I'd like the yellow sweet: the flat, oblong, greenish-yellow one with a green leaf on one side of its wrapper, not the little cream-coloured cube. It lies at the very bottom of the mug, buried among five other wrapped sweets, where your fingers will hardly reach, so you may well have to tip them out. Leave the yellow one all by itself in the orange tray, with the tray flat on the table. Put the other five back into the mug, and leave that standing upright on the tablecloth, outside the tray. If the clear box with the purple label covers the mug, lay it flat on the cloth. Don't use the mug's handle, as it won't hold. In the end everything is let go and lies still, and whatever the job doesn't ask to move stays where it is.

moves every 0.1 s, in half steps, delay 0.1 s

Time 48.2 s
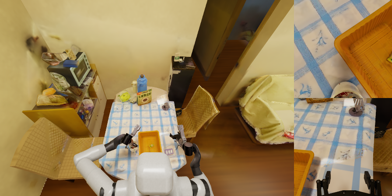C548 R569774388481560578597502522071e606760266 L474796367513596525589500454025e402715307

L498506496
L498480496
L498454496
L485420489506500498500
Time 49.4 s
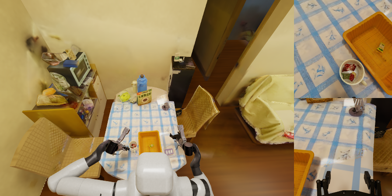C548 R569774388481560578597502522071e606760266 L460774353523590537589497454025e386703276

hold
hold
hold
hold
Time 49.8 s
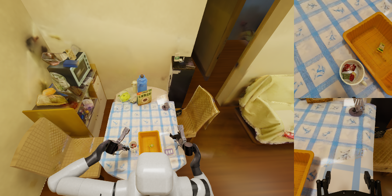C548 R569774388481560578597502522071e606760266 L460774353523590537589497454025e386703276

hold
hold
hold
hold
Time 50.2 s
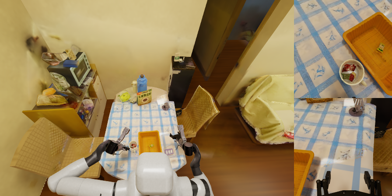C548 R569774388481560578597502522071e606760266 L460774353523590537589497454025e386703276

hold
hold
hold
hold
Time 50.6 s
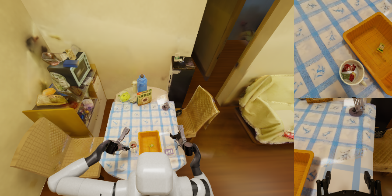C548 R569774388481560578597502522071e606760266 L460774353523590537589496454025e386703276

done
